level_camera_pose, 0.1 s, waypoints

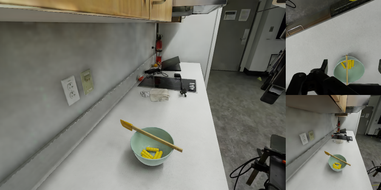R 272 148 277, -18 98 7, -63 -6 -77, 82. Camera 484, 0 45 89, 100 1 0
R568537319482598507437494423082

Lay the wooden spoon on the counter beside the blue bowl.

R565539321482598507437494423046
